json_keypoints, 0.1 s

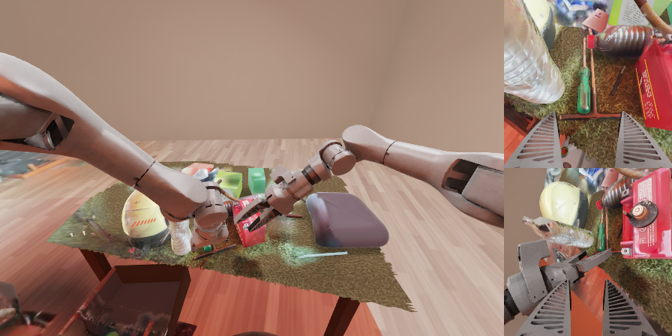R 349 40 186, -10 75 -66, 25 -62 -74, 60. L 376 165 57, 40 14 -91, 34 -94 0, 107. Base. Camera -114 25 660, 86 -1 -50, -1 -100 0
{"right": {"points": [360.8, -50.1, 265.1, 339.3, 64.3, 215.8, 359.3, 14.8, 156.7]}, "left": {"points": [328.8, 148.2, 166.1, 398.3, 105.7, 57.5, 354.6, 224.9, 57.1]}, "base": [0.0, 0.0, 0.000]}

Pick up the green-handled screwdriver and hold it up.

{"right": {"points": [360.9, -50.1, 265.4, 339.4, 64.6, 216.3, 359.6, 14.7, 156.6]}, "left": {"points": [328.8, 148.4, 166.0, 398.0, 106.6, 57.4, 354.8, 224.4, 57.0]}, "base": [-0.2, 0.0, 0.000]}
